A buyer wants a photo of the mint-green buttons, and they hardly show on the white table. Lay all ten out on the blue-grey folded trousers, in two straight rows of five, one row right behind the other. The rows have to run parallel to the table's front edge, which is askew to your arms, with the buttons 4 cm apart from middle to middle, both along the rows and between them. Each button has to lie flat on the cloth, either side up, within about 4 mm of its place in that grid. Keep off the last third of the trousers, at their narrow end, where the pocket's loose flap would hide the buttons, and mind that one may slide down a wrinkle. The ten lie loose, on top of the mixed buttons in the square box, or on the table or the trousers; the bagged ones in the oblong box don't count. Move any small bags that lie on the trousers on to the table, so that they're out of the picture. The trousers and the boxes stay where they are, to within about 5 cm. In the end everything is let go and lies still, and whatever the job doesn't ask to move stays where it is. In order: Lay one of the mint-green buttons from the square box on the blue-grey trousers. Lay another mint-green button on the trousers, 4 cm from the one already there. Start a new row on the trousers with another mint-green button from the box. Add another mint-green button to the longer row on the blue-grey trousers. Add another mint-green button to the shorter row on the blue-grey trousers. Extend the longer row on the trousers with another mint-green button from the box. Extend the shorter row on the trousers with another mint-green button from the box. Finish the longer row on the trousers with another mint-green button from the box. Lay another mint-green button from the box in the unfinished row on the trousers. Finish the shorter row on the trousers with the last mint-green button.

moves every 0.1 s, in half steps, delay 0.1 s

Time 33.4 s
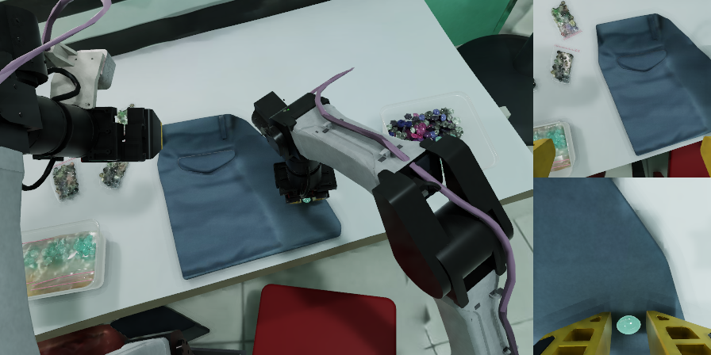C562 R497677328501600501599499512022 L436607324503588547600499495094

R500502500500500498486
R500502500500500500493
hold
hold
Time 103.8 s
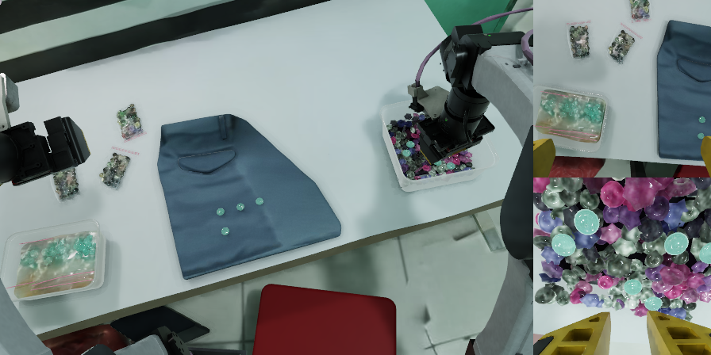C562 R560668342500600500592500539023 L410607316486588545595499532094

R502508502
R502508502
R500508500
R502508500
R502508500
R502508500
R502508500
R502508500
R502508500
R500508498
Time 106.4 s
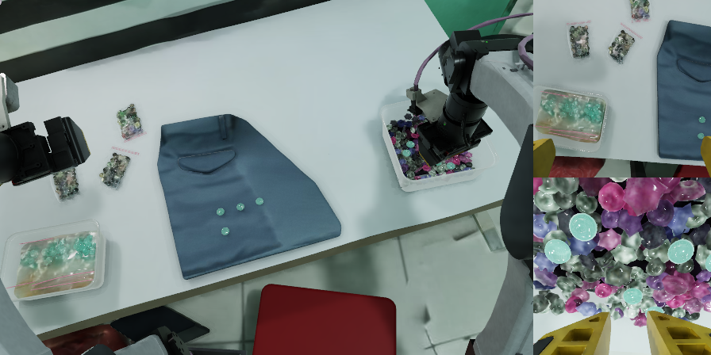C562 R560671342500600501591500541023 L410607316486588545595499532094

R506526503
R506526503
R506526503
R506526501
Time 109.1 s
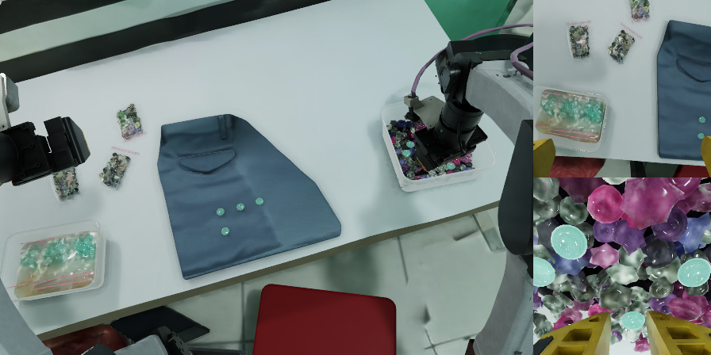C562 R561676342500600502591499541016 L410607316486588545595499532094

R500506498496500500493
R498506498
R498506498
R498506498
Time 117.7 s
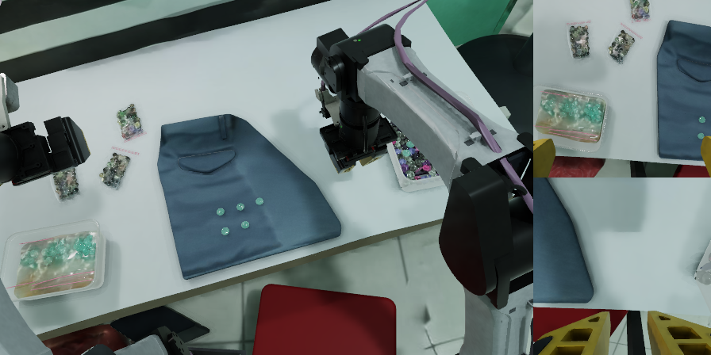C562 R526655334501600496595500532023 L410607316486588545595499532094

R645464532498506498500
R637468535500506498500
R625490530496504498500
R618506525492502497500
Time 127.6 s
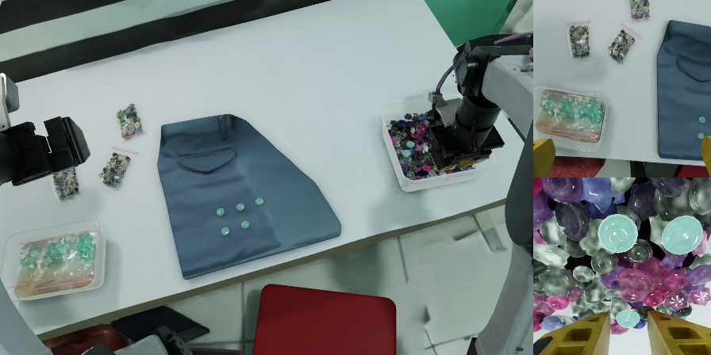C562 R567675340501600494598500518023 L410607316486588545595499532094

R498506502
R500506500
R500506500
R500506500
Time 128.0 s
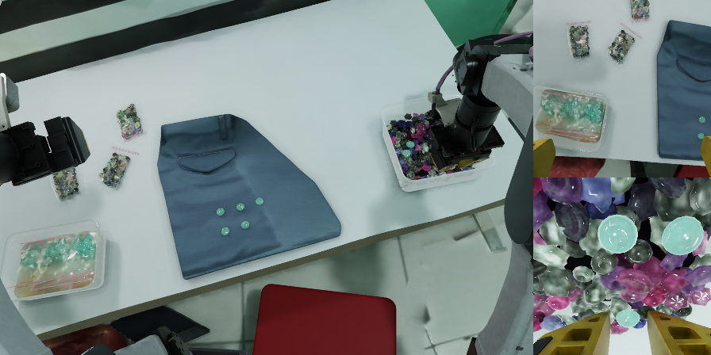C562 R567675340501600494598500518023 L410607316486588545595499532094

R500506502500502500485
R500506500500502500485
R500506500498502500492
R500506500
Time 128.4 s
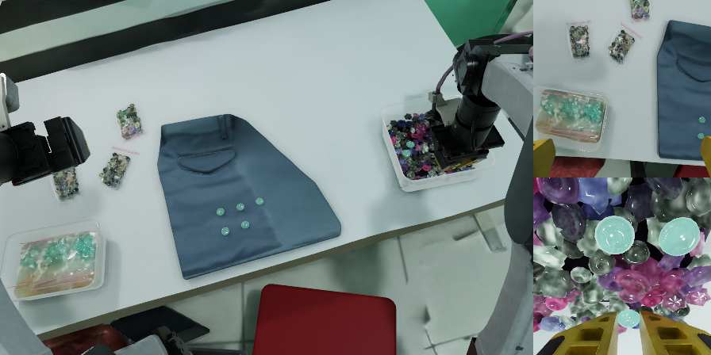C562 R567675340502600494598499518013 L410607316486588545595499532094

R500506500
R498506500
R498472500500502500505
R498438500
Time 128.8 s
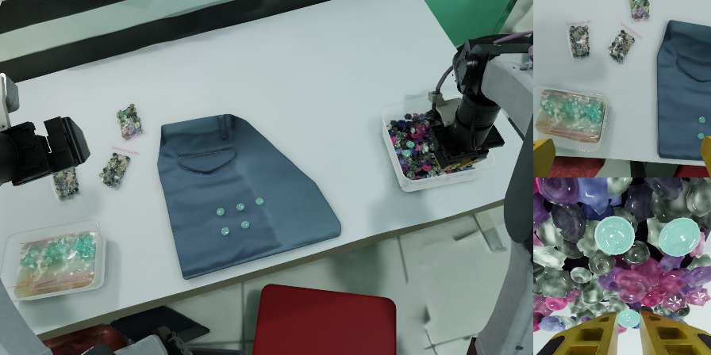C562 R567675340502600494598500518013 L410607316486588545595499532094

R489398511502500500500
R476368515502498502500
R424380499500490502500
R378410474494484501500
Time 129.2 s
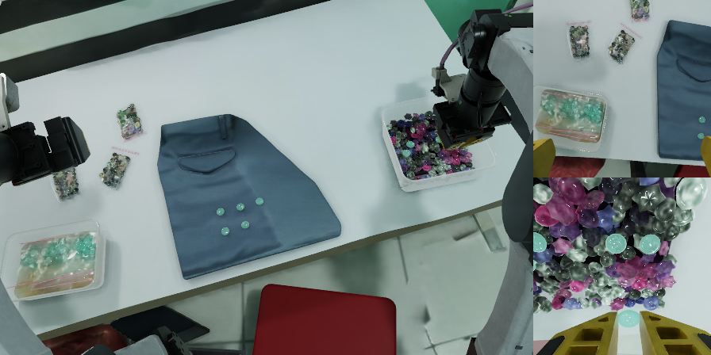C562 R565659347503600501598497520013 L410607316486588545595499532094

R339456446488480503500
R328468440494480503500
R335480449502484504500
R341488450504488504500
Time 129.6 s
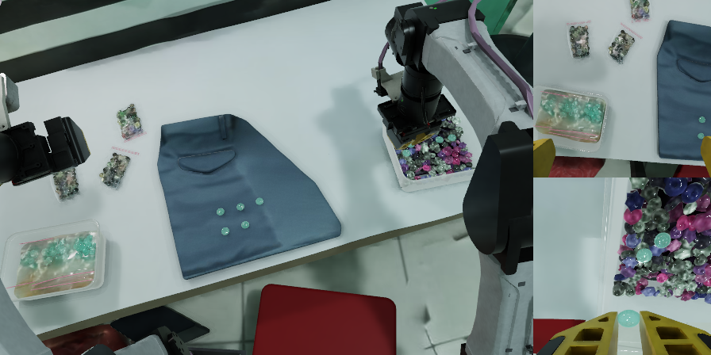C562 R537658341504600495593499537013 L410607316486588545595499532094

R349494461508490505500
R355498468511490507500
R368506473509492507500
R376512478507494507500
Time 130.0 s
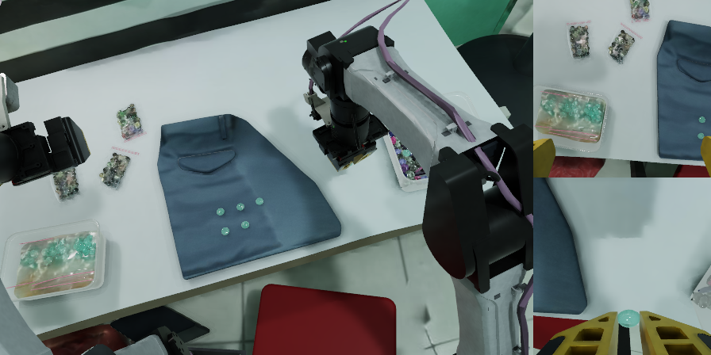C562 R512659334504600498588498547013 L410607316486588545595499532094

R387516481503494506500
R393512488505494507500
R404504491505496507500
R415502490505496507500
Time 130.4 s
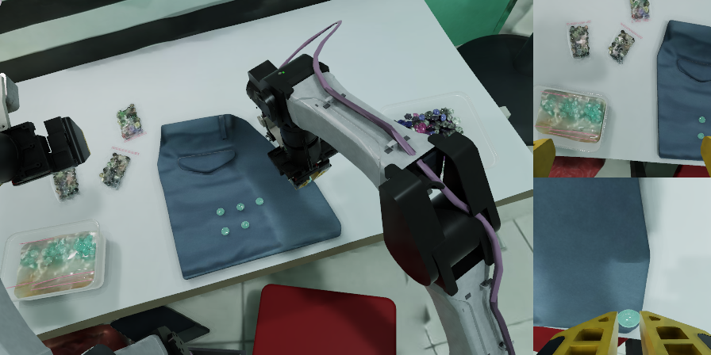C562 R495665331504600498585498553013 L410607316486588545595499532094

R434508493505498507500
R453516493503498506500
R472518497503500506500
R484520500504500504500
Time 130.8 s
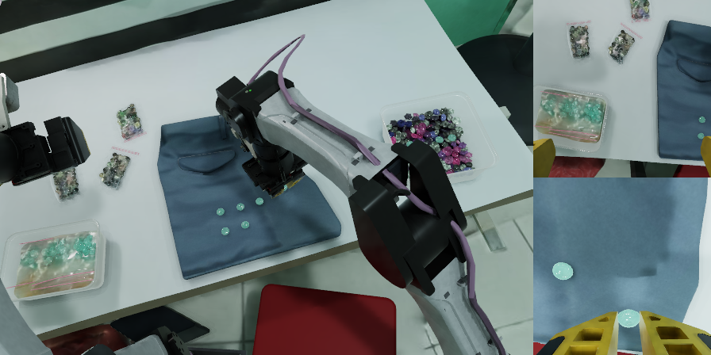C562 R487668330503600500583498556013 L410607316486588545595499532094

R492514499
R494506497
R494500497
R496498496
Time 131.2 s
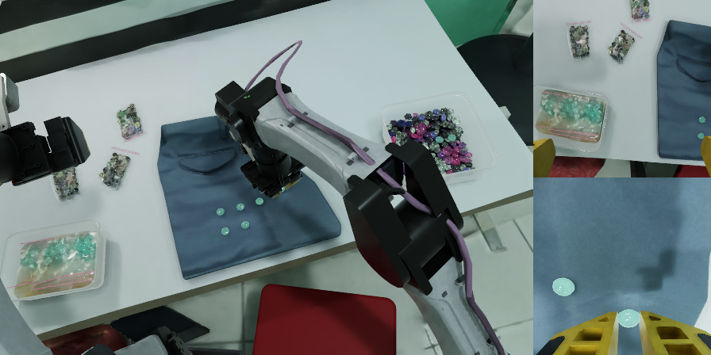C562 R486671330502600501583498556013 L410607316486588545595499532094

R497496494
R497496494
R499496492
R499496492
R499496492
R499496492
R499496492
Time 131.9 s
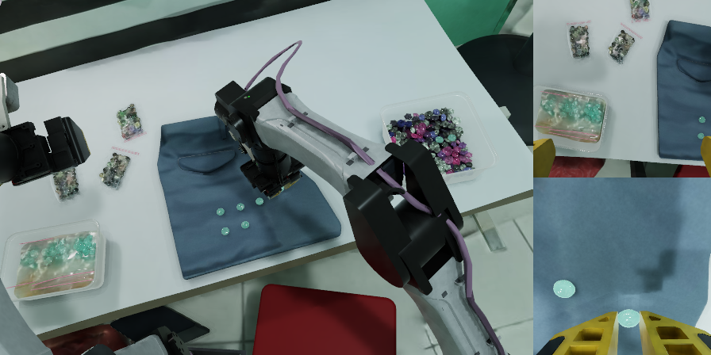C562 R486671330502600501583498556013 L410607316486588545595499532094

R497494494
R496492498
R498490500
R498490500
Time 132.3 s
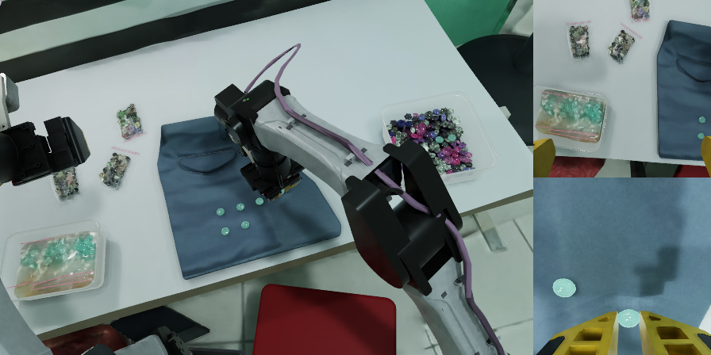C562 R486672329502600500583498556013 L410607316486588545595499532094

R498490500
R498490500
R498490500
R498490500
R498490500
R498490500
R498490500
R498490500
R500490500
R500492500
R498498500
R496504500
R496508502
R494510501
R494510501
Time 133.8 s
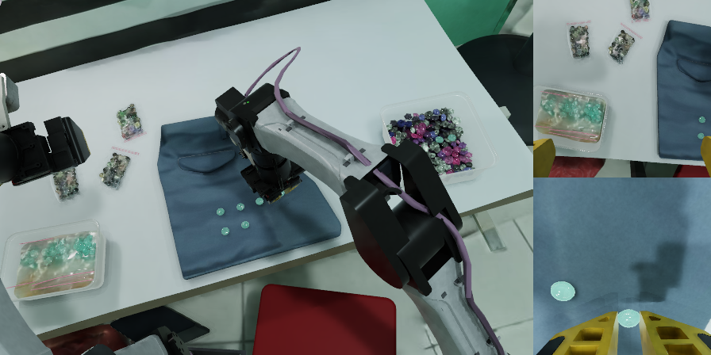C562 R486673329502600500583498556013 L410607316486588545595499532094

R494512501
R496508502
R496504502
R498500502
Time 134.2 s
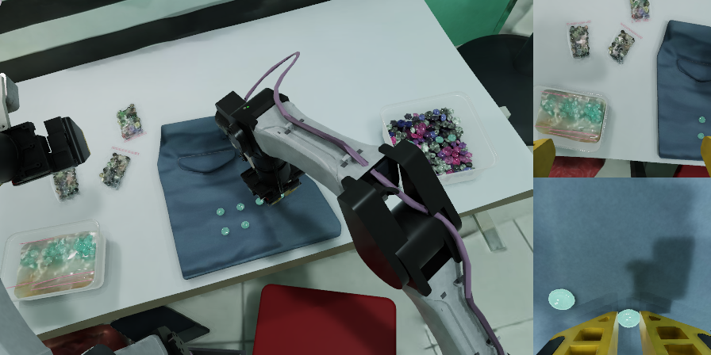C562 R485675329502600501583498556013 L410607316486588545595499532094

hold
hold
hold
hold
R498498502500500502514
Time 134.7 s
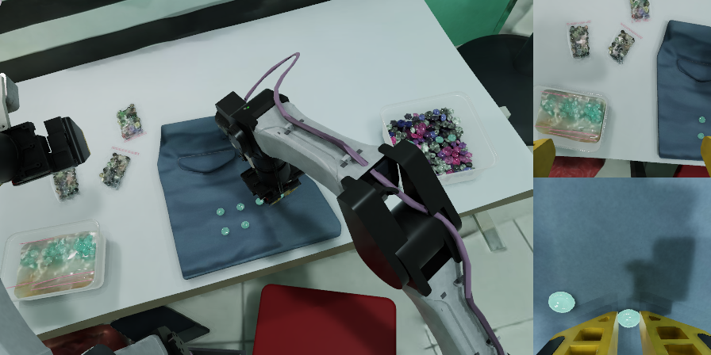C562 R485675329502600501583498556013 L410607316486588545595499532094

R498498500500500502510
R498498502500500502505
hold
hold
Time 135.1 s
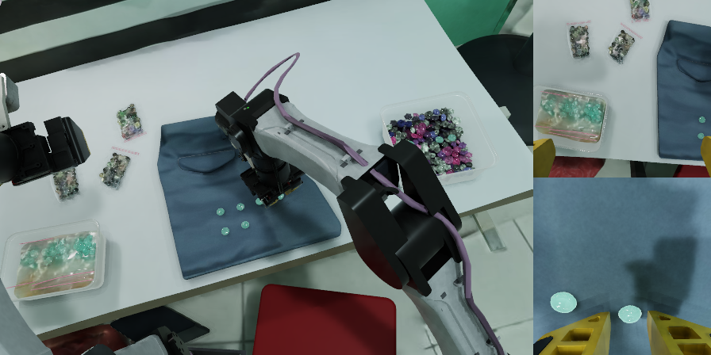C562 R485675329501600501583499556023 L410607316486588545595499532094

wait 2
R502464502
R502430502
R527412513502506500500
R556410518502510500500
R606428524498518498500
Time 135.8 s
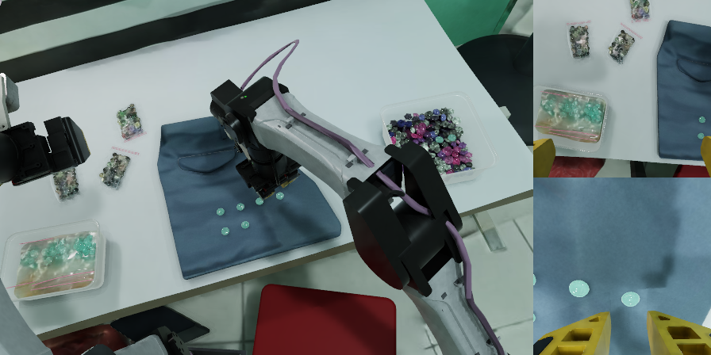C562 R485667331499600502584499555023 L410607316486588545595499532094

R641438536498522498500
R660450542498524496500
R661458540496520496500
R649464535496516496500
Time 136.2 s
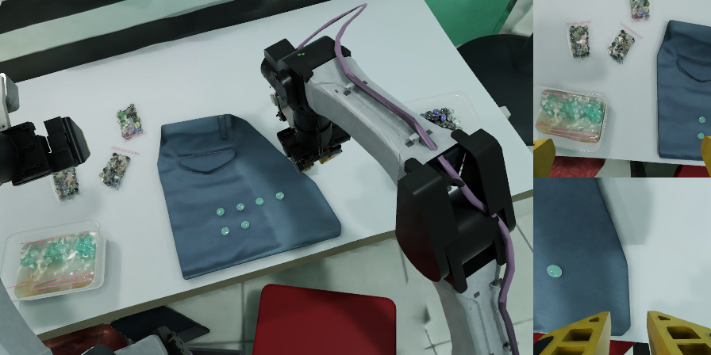C562 R508658339499600503592499539023 L410607316486588545595499532094

R643466532496514498500
R634468529498512498500
R627466530500512498500
R613468533502510498500
